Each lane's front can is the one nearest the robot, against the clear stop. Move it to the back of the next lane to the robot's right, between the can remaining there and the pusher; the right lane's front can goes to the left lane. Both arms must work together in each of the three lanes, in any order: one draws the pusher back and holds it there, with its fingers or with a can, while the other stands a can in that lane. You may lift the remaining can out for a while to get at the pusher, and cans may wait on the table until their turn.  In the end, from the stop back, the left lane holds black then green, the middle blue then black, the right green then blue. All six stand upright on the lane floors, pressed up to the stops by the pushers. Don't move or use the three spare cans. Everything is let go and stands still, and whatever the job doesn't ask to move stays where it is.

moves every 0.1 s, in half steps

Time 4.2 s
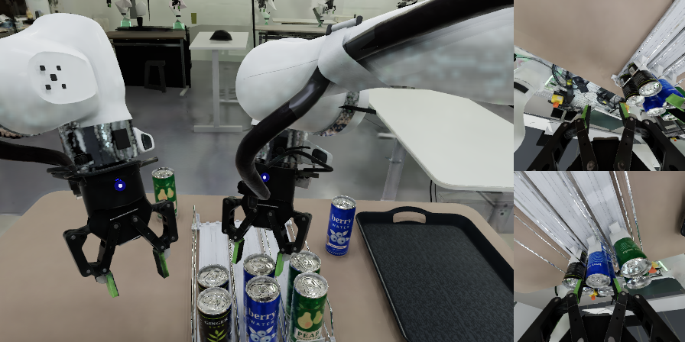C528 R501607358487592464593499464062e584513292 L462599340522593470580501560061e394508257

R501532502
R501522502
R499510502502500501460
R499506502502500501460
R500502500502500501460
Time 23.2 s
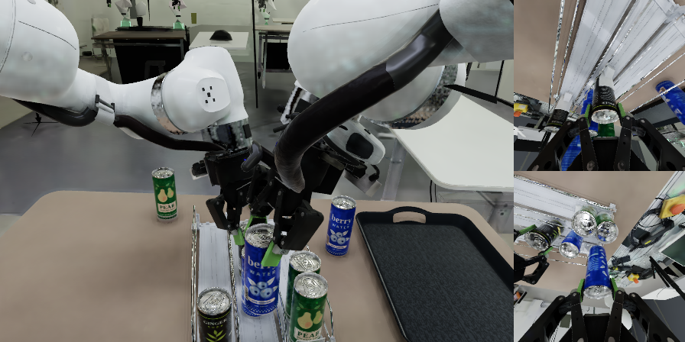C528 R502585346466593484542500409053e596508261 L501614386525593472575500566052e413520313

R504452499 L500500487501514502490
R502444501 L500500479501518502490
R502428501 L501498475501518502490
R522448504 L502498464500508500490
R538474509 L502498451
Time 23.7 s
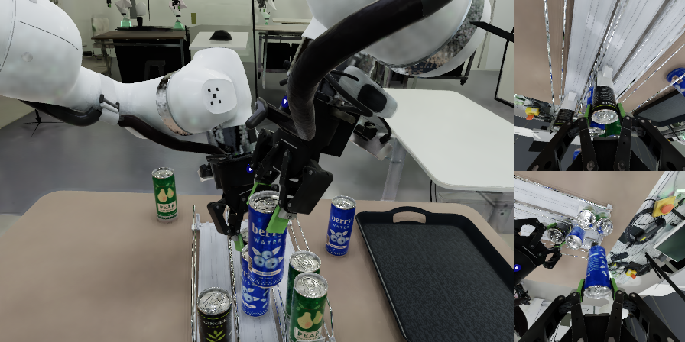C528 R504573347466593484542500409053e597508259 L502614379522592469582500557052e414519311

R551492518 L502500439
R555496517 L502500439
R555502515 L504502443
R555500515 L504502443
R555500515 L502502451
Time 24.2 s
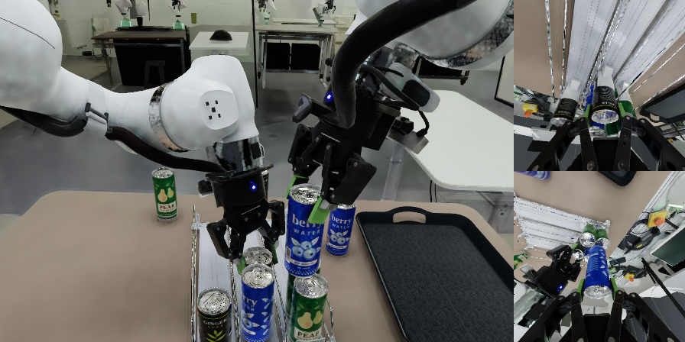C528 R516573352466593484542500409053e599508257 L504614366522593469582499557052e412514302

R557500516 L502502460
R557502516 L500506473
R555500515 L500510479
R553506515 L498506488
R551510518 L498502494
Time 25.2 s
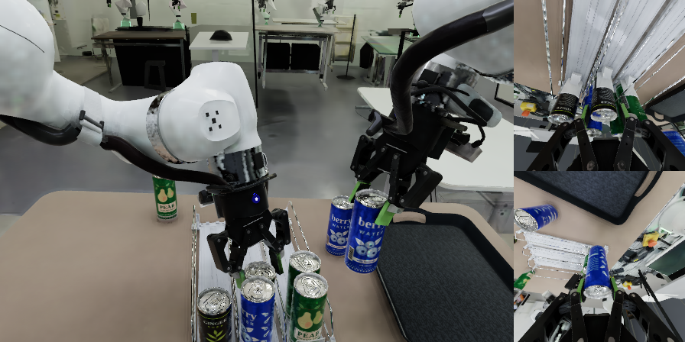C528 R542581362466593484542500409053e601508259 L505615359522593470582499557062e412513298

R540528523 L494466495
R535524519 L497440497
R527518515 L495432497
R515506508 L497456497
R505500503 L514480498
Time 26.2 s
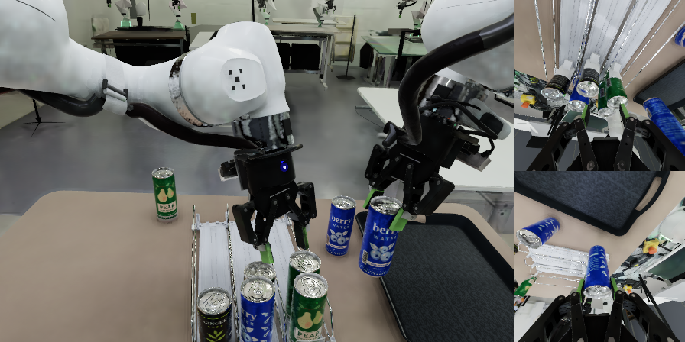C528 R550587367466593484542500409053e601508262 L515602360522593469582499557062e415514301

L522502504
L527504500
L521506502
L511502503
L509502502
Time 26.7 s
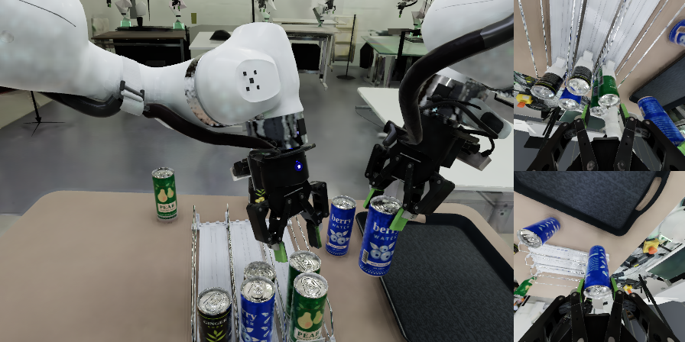C528 R550586367466593484542500409053e601508262 L520602361522593470582499557062e417516304

L510504499
L513504500
L513504500
L511502501
L506502500
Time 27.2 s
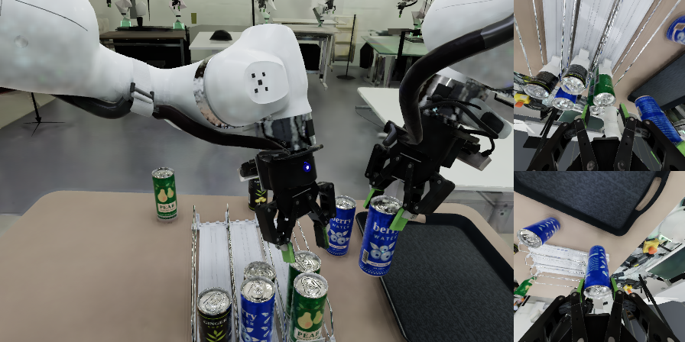C528 R550586367466593484542500409053e601508262 L523602361522593470582499557062e418517305

hold
hold
hold
hold
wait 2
L499518498
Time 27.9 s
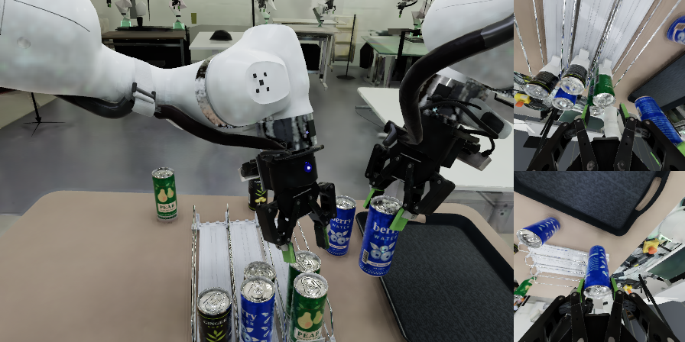C528 R550586367466593484542500409053e601508262 L523603361521593469582500557062e419518306

L499534498
L500544500
L500540500
L498526501
L500516500
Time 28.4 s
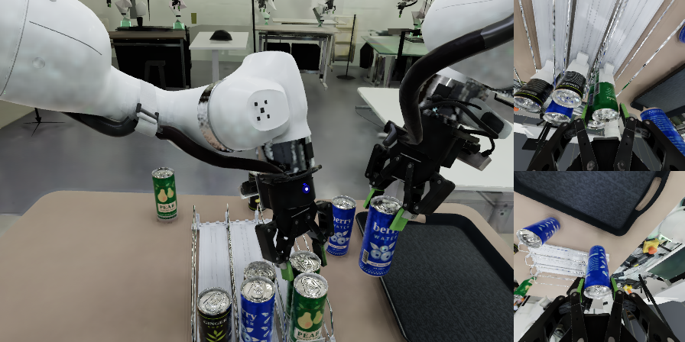C528 R550586367466593484542500409053e601508262 L523611361521593469582500557062e419519307

L501506502500500500460
L501504502500500500460
L500502500500500500460
L498502501500500500460
L498502501500500500460
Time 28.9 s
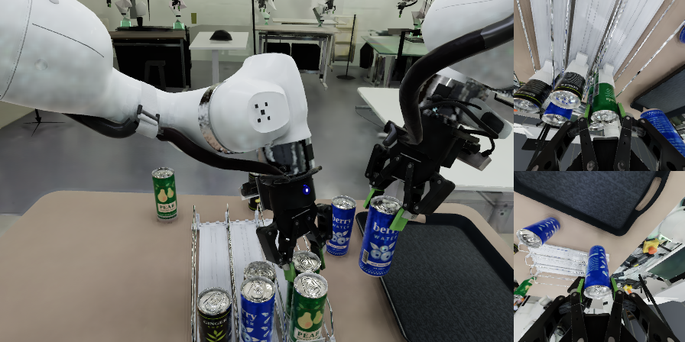C528 R550586367466593484542500409053e601508262 L523612361521593469582500557052e420519308

L498502501500500500460
L498494513500498500490
L495484526500494500490
L494484548500486500490
L494488556500482500490
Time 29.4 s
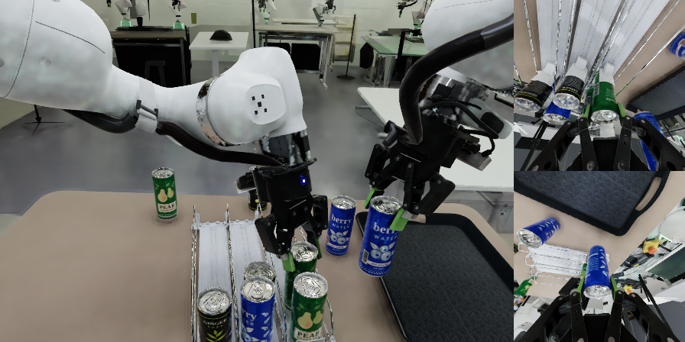C528 R550586367466593484542500409053e601508262 L522610367523593470578501563053e420520309

R484500501 L494496556500476500490
R467498502 L495498554502472499490
R447498505 L495496554501470498490
R444498508 L494494556501468498490
R444498508 L493496561500468500490
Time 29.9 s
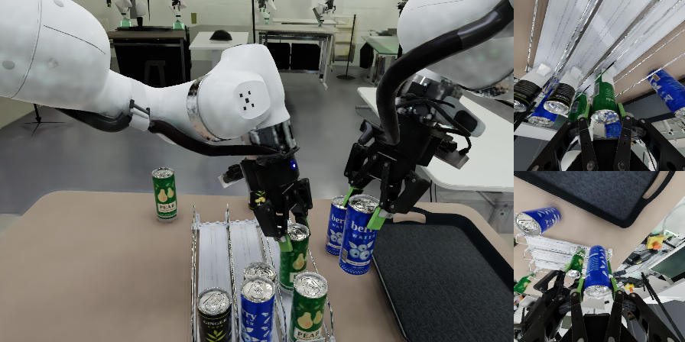C528 R542586367466593484542500409053e600507264 L521611379530593477560501580053e419521312

R445498506 L495496560502468499490
R445498504 L497496559502468499490
R445498506 L495496560502468499490
R443496507 L495494560500470500490
R443496507 L496494562502470499490
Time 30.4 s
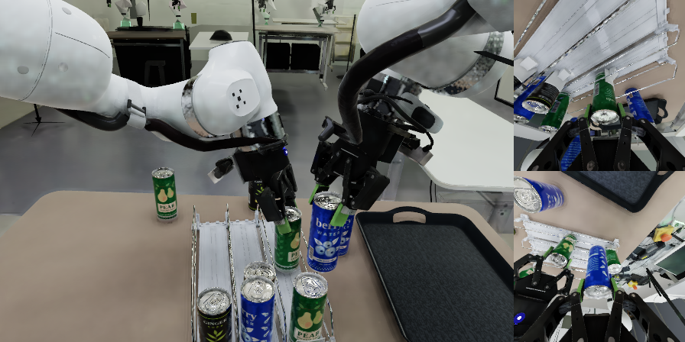C528 R528585368466593484542500409053e597507268 L520611394535593486534502594053e420523315

R447506505 L497496551502474499490
R452514506 L496496543502478499490
R473534506 L499494525502488499490
R491548505 L500494513
R501564504 L501494504
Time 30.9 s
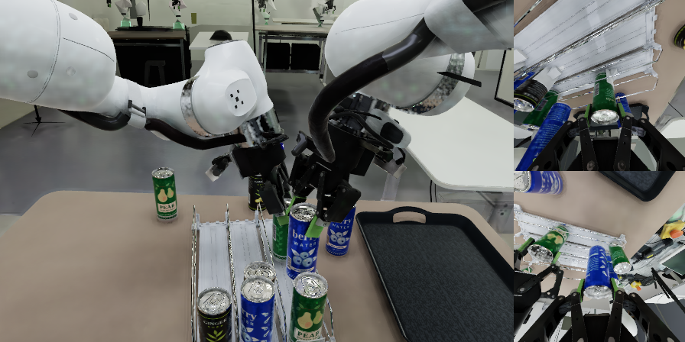C528 R519593368466593484542499409053e594508273 L519611402536593492520501598053e421525317

R499568502 L499494504
R494572502 L499494504
R496542501 L499494504
R497530503 L501494502
R497528503
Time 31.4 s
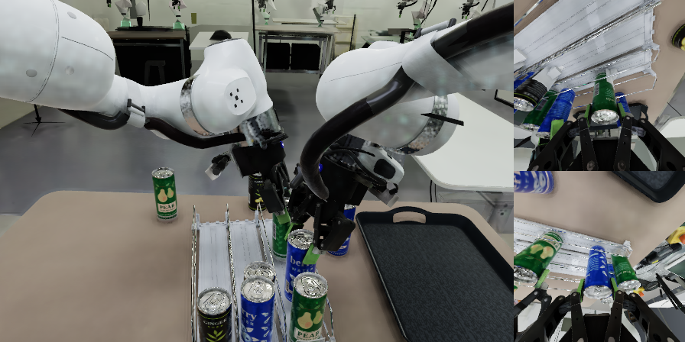C528 R519606368466593484542500409053e593508276 L519610402537593492519501598053e420525316

R496538501
R497534503
R497510503 L500480500
L500460500
L500436500
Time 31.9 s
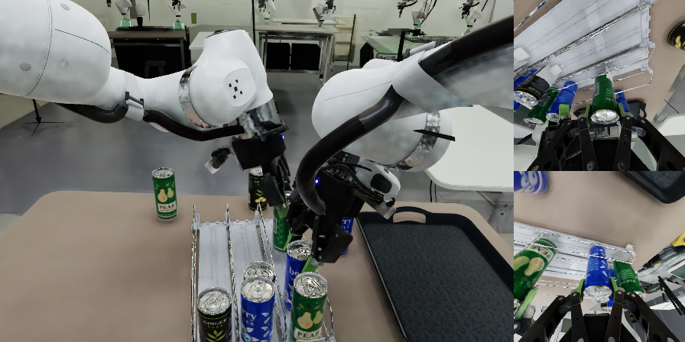C528 R519611368466593484542500409053e592508278 L519605402537593493519500598053e420524315

L500430500
L500434500
L498436501
L495436497
L496452493
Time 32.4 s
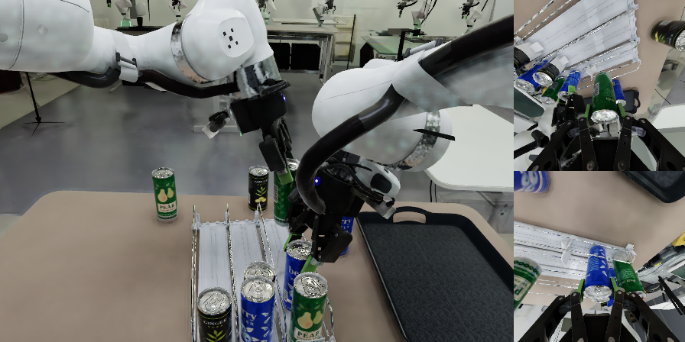C528 R519611368466593484542500409053e592508278 L519587402537593493519499598053e419522313

L476482484
L457508475
R497492505 L443512471
R498484513 L445508471
R496486535 L454512466
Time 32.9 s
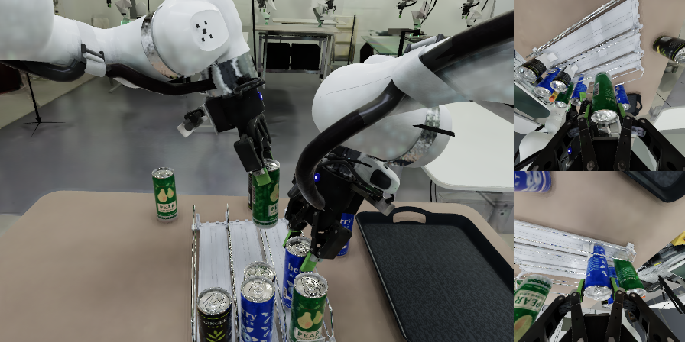C528 R518609370466593484542500409053e592509280 L507587397536593493519500598053e413516305

R495494552 L457514461
R494502569 L477508444
R493500573 L496502430
R491498576 L510502424
R495498552 L505504448
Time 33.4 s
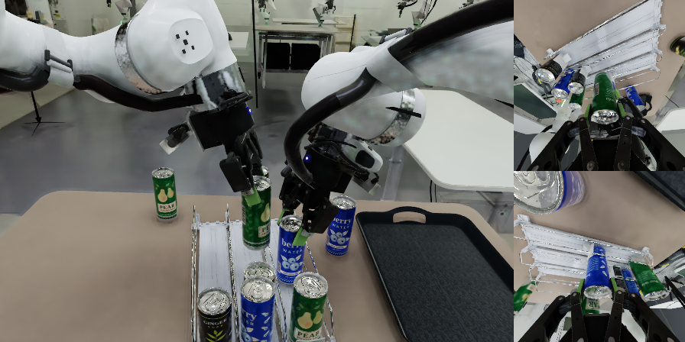C528 R516609386465592484542500409053e588512293 L504588383537593493519500598053e409511293

R495498552 L522500462
R495498560 L545496463
R492500578 L563494452
R494500558 L539496470
R496500537 L530496483
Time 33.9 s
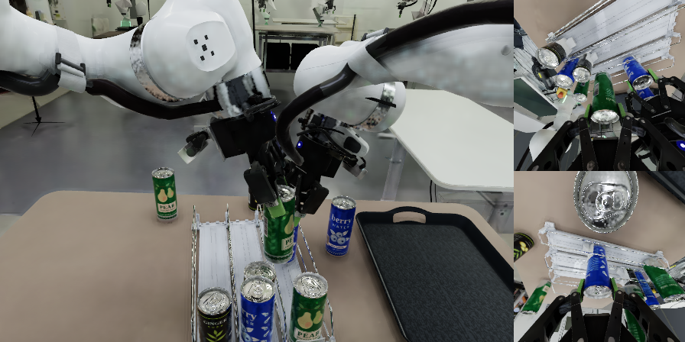C528 R515610399465592484542500409053e586517304 L513587374537593493519500598053e409510290

R498496530 L540494482
R499498525 L554500471
R500500513 L550506472
L522532489
L508552498
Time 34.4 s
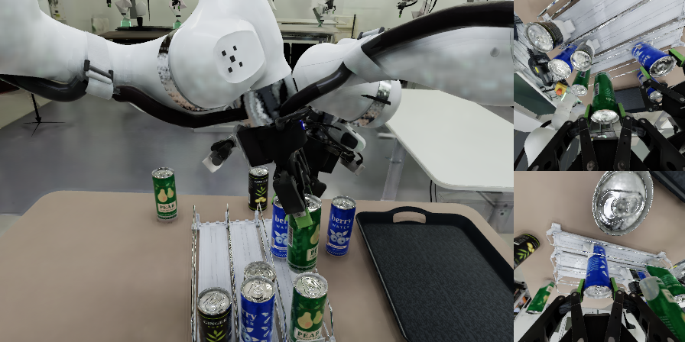C528 R514609403465592484542500409053e585519307 L523590369537593493519500598053e413511293

L498570501
L501572498
L503570495
L503548495
L503534495
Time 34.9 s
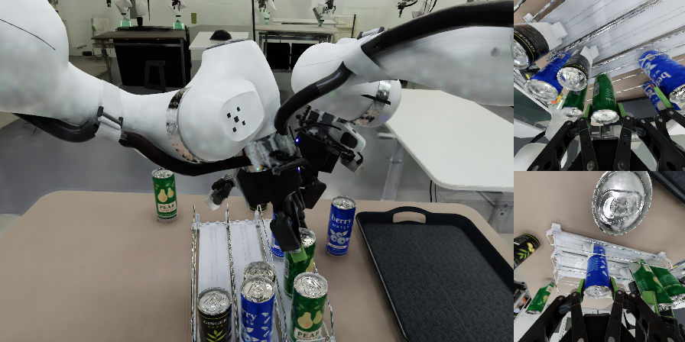C528 R514609403466593484542500409053e585519307 L523606370537593493519500598053e415513296

L503530495
L501534496
L503534497
L503514495
L502502493
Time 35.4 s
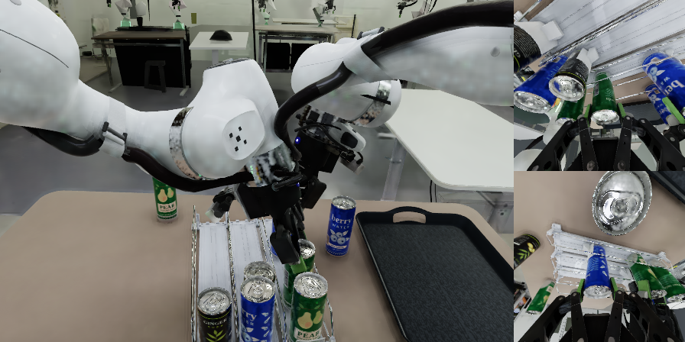C528 R514609403466593484542500409053e585519307 L523612370537593493519500598053e416514298

L500502494498502501515
L498502494498502501515
L498502494498500501515
L499502496498500501509
L499486498
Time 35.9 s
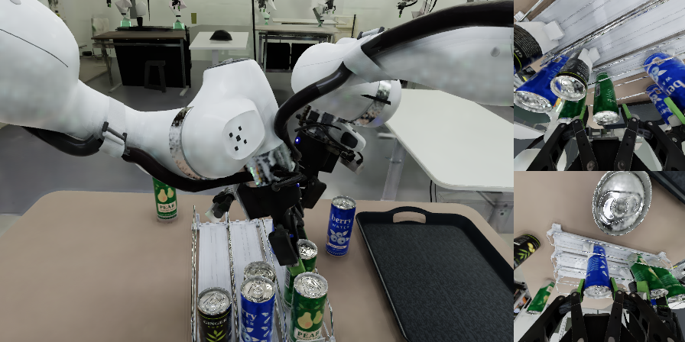C528 R514609403466593484542500409053e585519307 L523612369537593493519500598067e416514297

L500466500
L499444496
L498438494
L501468475
L503498455
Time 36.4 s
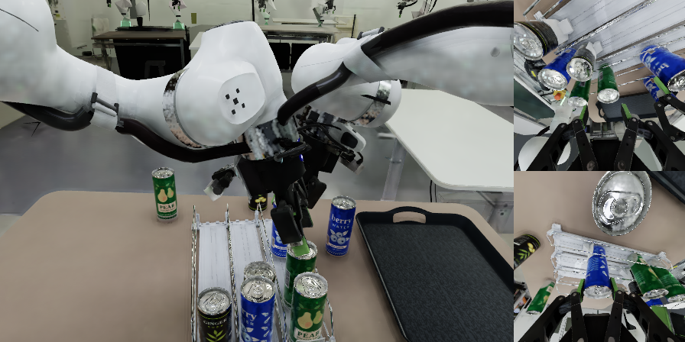C528 R514609403466593484542500409053e585519307 L523600366536593492520501598067e413512293

L506516444
L506506452
L501502462
L502504470
L503506476
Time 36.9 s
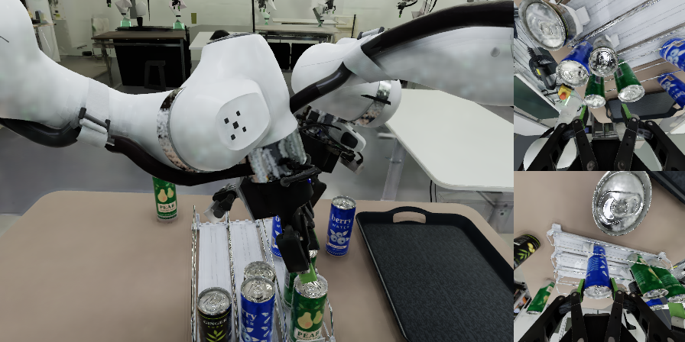C528 R514609403466593484542500409053e585519307 L525602355536593492520501598067e412510288

L502504480
L501502483
L501502489
L502502491
L501502489
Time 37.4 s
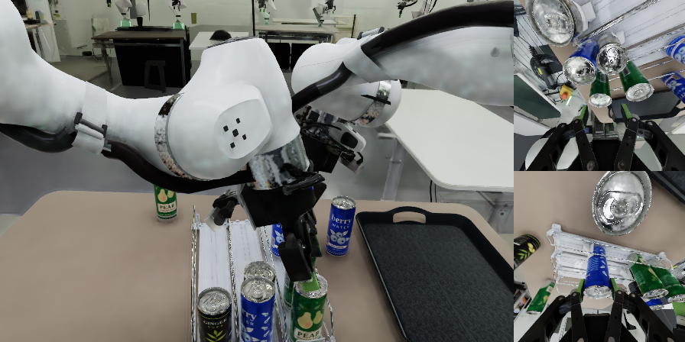C528 R514609403466593484542500409053e585519307 L525602351536593492520501598067e411509286

L502502485
L502502487
L500502494
hold
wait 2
L498518501
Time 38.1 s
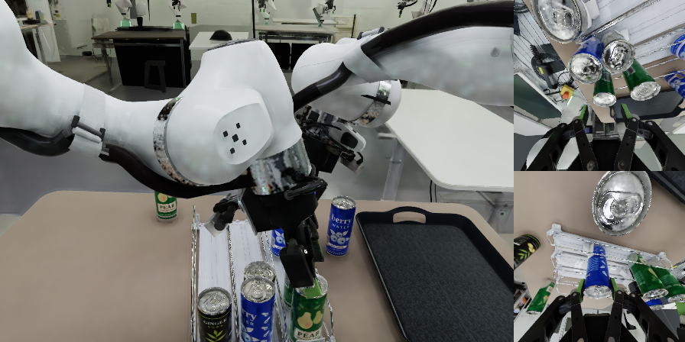C528 R514609403466593484542500409053e585519307 L525603349536593492520501598067e411509285

L494534500
L498542501
L502538501
L504526501
L502518499
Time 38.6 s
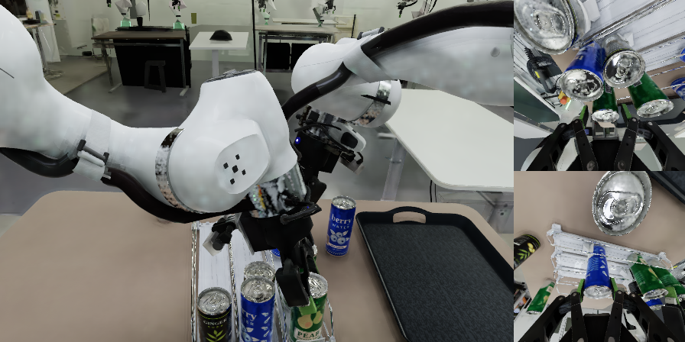C528 R514609403466593484542500409053e585519307 L524611349536593492519501598067e412510287

L502508499502500499460
L502504499500500500460
L500502500500500500460
L500500500500500500460
L500502500500500500460
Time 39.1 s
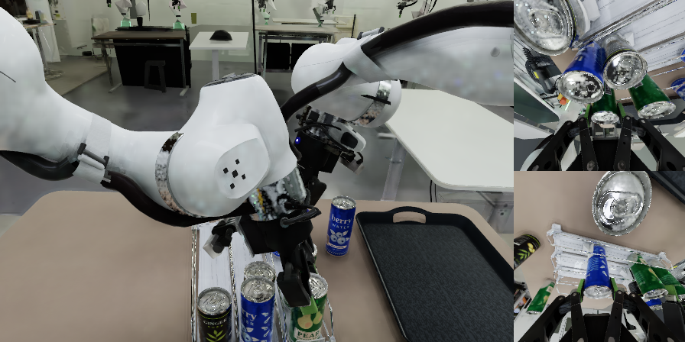C528 R514609403466593484542500409053e585519307 L525612349537593493519500598052e412510287

L500502500500500500460
L500482500500500500460
L500462500
R502500493500490500490 L500436500
R502500487500482500490 L500424500
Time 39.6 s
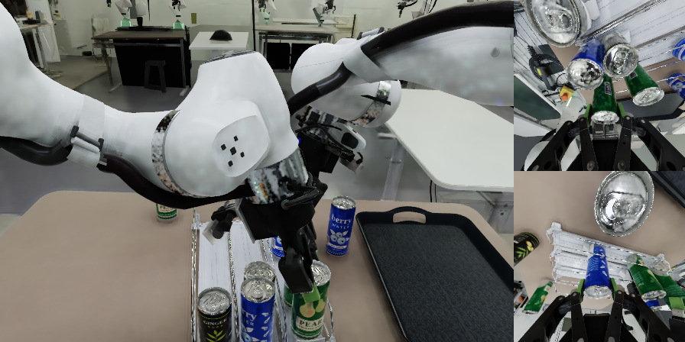C528 R515609402467593483546500411053e585519307 L525604349537593493519500598052e411509284

R502500485500482500490 L498434501
R502498485500480500490 L499436502
R501498481500478500490 L499434502
R502498480498478501490 L498424501
R501498489500486500490 L498450501
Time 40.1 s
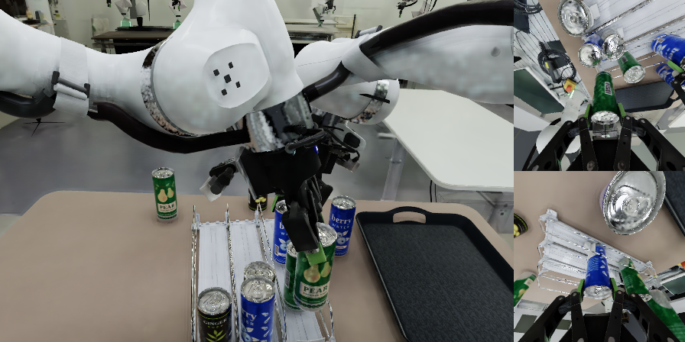C528 R515609397471593477562500421053e585519307 L525586349537593493519500598052e408508280

R503498489500484500490 L499454502
R501498483500476500490 L501444504
R502498480498476501490 L499428502
R502498479498472501490 L477446501
R505500474500466500490 L463472503
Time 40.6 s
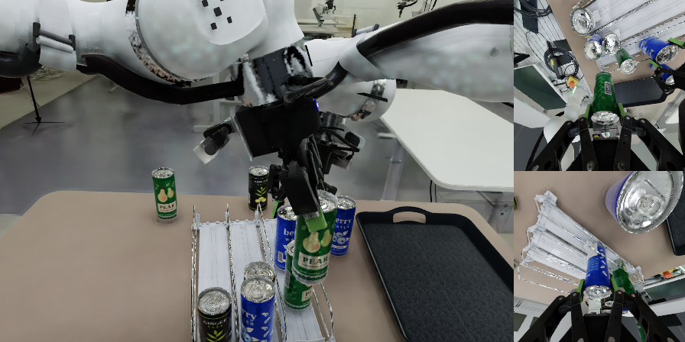C528 R516609392477593471578500438053e584519307 L522574349536593493519500598052e406508278

R503498470500464500490 L451488502
R503498470500464500490 L446494500
R505496467498466501490 L441500499
R504498463500470500490 L444500502
R505498455500486500490 L444500502
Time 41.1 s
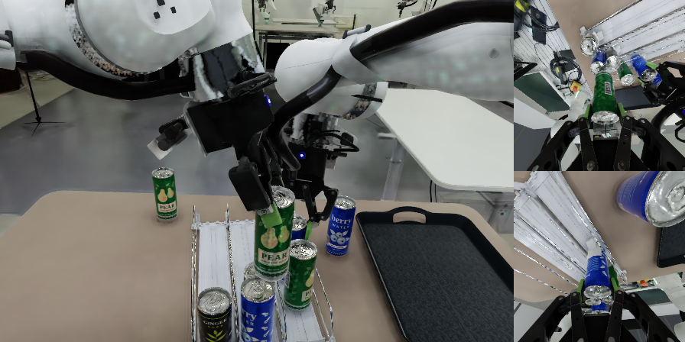C528 R518609383486593465593500463053e584518305 L508573350536593493519500598052e399507270

R506498444 L444500500
R505498440 L444500500
R505500440 L444498500
R504502443 L444498500
R504502443 L444500500
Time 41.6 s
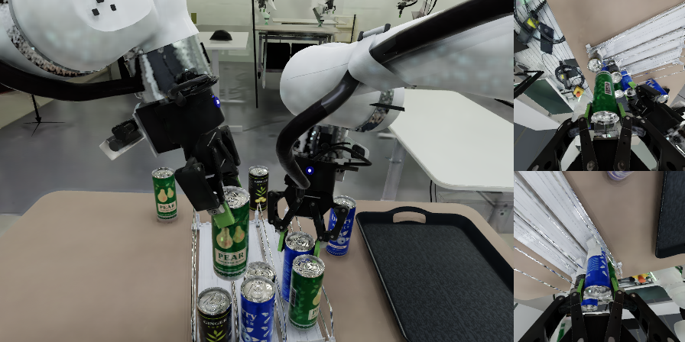C528 R520609369487593465593500464053e587513293 L493574350536593493519500598052e394507262

R504502451 L444500500
R502504460 L444500500
R502508472 L444498500
R499510477 L446498500
R498506488 L447504503
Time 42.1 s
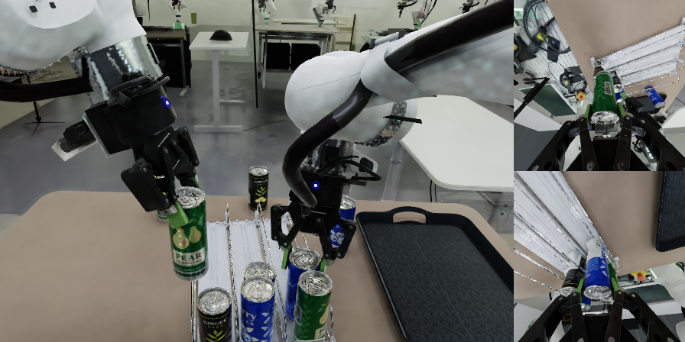C528 R521611361486593465593500464053e589510287 L480574350537593493519500598052e389508256

R498500494 L445510506
R498498501500500500514 L447518510
R498500501500500500510 L448520509
R498500501500500500510 L453524512
L454528514
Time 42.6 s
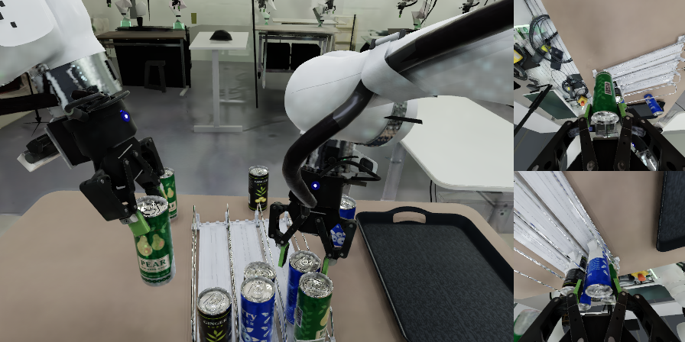C528 R520611361486593466593500464062e589510286 L465581353537593492519501598052e386509252

R501484496 L454530514
R499464496 L454528514
R496444495498502501508 L462520512
R492440494498504501508 L469518509
R473470485498516501506 L485508505
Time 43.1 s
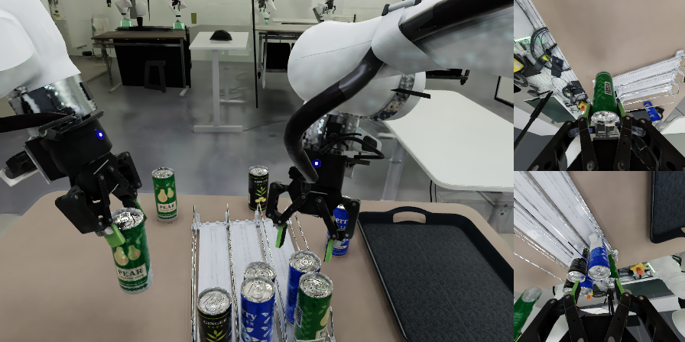C528 R519600360485593466592500460070e590510283 L456588356537593492519500598052e385510251

R456496478500526500500 L494500502
R446512472500530500500 L501494502
R449506476501530502500 L498496501
R451502477501528502500 L498498501
R451506475500530500500
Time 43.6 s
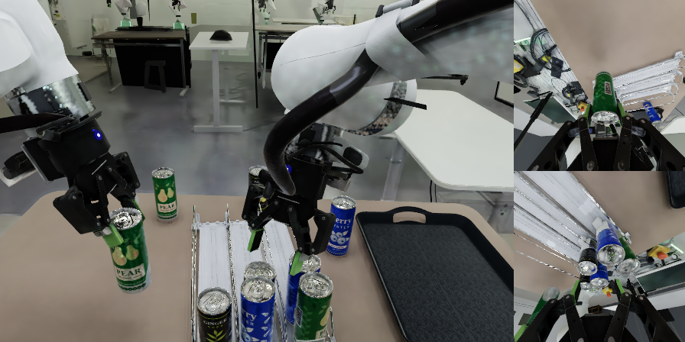C528 R507600355477593470579500439070e590509279 L455587356537593493519500598052e385510251

R448506474500530500500
R449504476502528499500
R451504477502530499500
R451506477500528500500
R473504485501516502500
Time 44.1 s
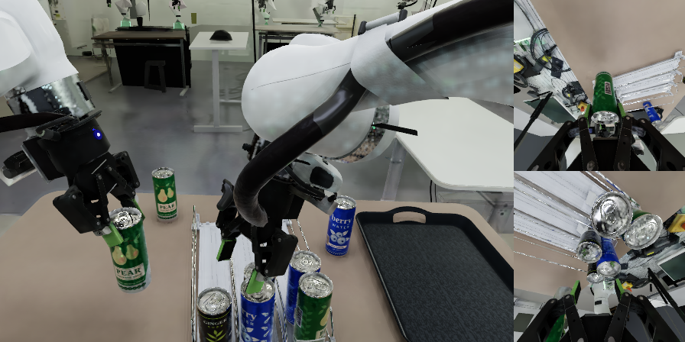C528 R493601348470593478559500420070e589508275 L455587356537593493519500598052e385510251

R478502490501514502500
R476502490500516500500
R473504485500514500500
R478504490500512500500
R491502497500508500500
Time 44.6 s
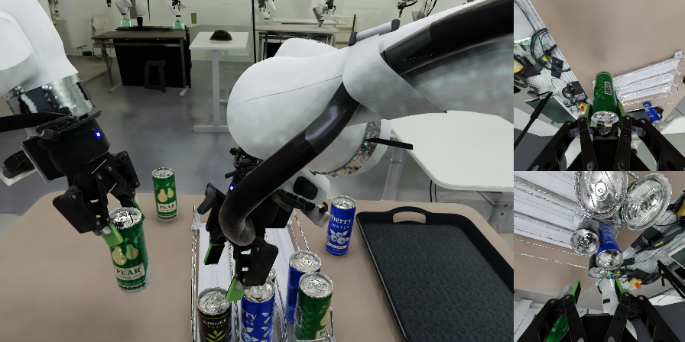C528 R487602346467593482549500413070e589508273 L455587356537593493519500598052e385510251

R490502495500506500500
R488502493500506500500
R485502492501508502500
R487502491501508502500
R489502493500506500500
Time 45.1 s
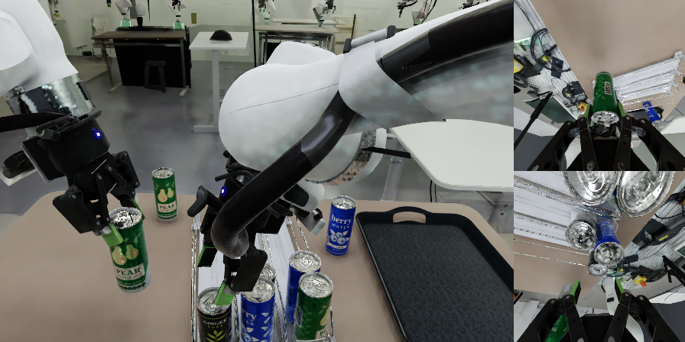C528 R484602344466593484543500410070e588508273 L455587356537593493519500598052e385510251

R494502495
hold
hold
hold
R499518502
R498534501
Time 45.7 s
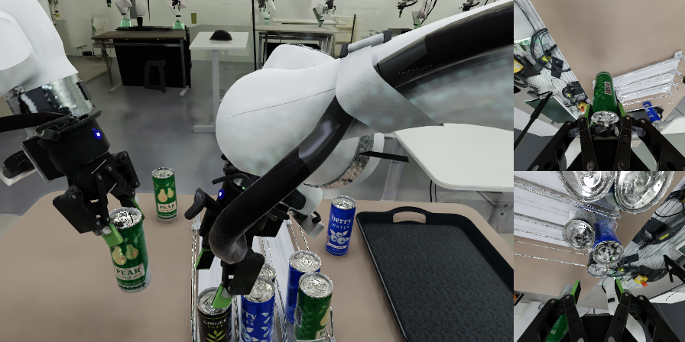C528 R484604344466593484542500409070e588508274 L455587356537593493519500598052e385510251

R498550501
R500550500
R499540498
R498530499
R498514499
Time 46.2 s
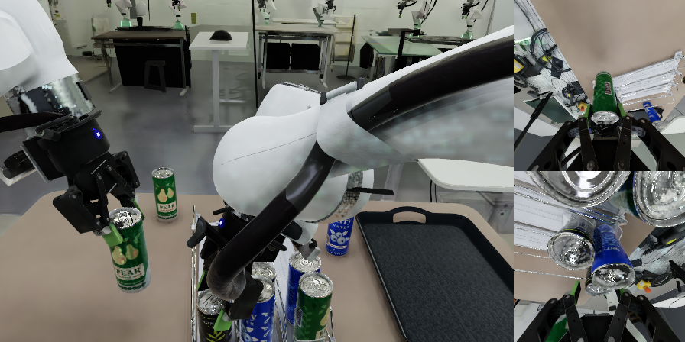C528 R484614344466593484542500409070e586509277 L455587356537593493519500598052e385510251

R499506498
R499502498501500502460
R499502498500500500460
R499502498500500500460
R499500498500500500460
